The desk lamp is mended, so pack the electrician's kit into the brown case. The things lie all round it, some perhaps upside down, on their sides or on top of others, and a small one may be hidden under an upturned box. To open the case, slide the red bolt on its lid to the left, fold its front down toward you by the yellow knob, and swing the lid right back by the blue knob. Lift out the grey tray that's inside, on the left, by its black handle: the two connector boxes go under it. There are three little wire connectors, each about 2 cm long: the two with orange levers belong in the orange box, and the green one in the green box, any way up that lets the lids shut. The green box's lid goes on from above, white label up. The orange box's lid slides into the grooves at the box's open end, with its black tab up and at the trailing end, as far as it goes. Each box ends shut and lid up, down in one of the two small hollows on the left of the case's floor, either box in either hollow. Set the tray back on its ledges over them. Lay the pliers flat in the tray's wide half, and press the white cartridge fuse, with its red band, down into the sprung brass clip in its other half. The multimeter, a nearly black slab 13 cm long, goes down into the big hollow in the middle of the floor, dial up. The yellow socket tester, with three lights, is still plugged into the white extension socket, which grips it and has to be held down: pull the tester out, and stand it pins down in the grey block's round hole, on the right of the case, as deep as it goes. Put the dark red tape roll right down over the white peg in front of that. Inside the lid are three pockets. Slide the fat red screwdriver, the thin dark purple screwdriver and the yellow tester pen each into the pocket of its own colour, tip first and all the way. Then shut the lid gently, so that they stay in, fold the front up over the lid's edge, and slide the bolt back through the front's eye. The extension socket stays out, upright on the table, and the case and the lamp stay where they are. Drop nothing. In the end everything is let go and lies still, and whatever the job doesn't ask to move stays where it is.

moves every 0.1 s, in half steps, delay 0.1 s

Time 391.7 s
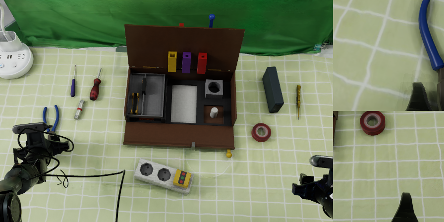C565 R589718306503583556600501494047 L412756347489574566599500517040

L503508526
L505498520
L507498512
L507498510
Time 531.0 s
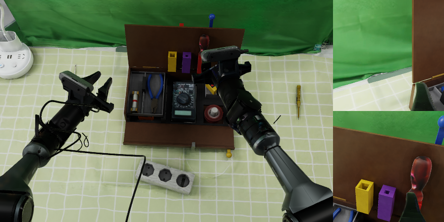C565 R530699379476542587596496528039 L458715375542528586590502455036

R510480427513470487500 L463526518483476513500
R508482429513472489500 L467526516481476513500
R508482427517472489500 L467530516479478511500
R510482421519472489500 L465536516477478511500
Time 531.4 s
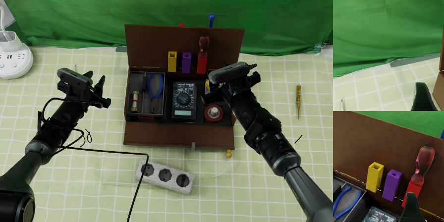C565 R532697369467540586591488540039 L453718378530537588594506465036

R510482425520474491500 L465538516476480509500
R510480423520474495500 L463540516472480510500
R510478421522474495500 L463540516470480508500
R510480421522476493500 L463538514472480506500
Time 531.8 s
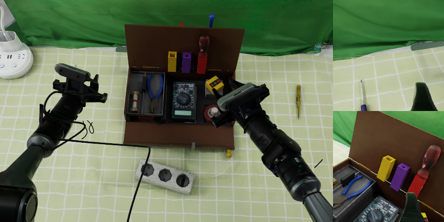C565 R534694356457533584584480551039 L447723381518549585597507475036

R508480419526476493500 L463540514472480506500
R509482417528476492500 L461542514470480506500
R508482421526478493500 L461540512470480506500
R508480419528480494500 L459540512470480504500
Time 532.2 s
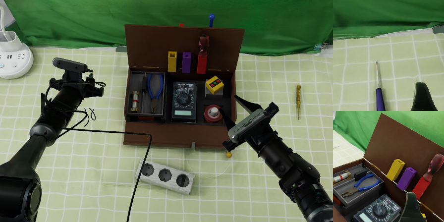C565 R537692342448525582576469558040 L441729385507561579599508485036

R509480417530482494500 L457542512470480502500
R508482421530484494500 L457540510470480500500
R508482421532486494500 L455542513468482498500
R509482417534486494500 L453544513466482494500
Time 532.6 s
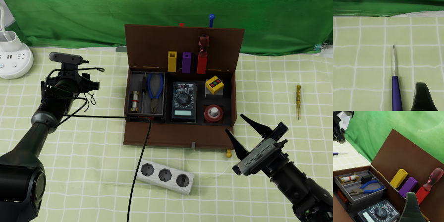C565 R539689329441514580569457558040 L435735388499573569600507494036

R508484427530488494500 L457540510470484494500
R506484434528490496500 L462536506473486491500
R505486442526494497500 L470530504477490491500
R505488448524496497500 L474524503480492493500
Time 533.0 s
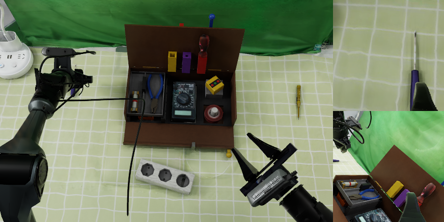C565 R541686317438503578565445553040 L428741391496582557600503502036

R504490456520496497500 L480520501482494493500
R502492472514496499500 L486514497488496495500
R501494476512496499500 L494510494492498496500
R501496478510498497500 L498506494
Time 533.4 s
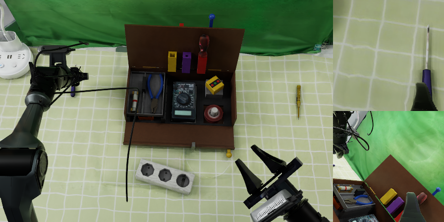C565 R542684310437495577563438547040 L425744392497586550600500505036

R501496478510498497500 L498504494
R501496480510498497500 L498502494
R501498480510498499500 L498502494
R501498478510498499500 L498500496
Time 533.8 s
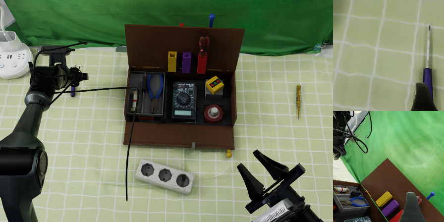C565 R542683307437492577562434543040 L425744391497587550600500505036

R499498482508498500500
R499498488
R498500494
hold
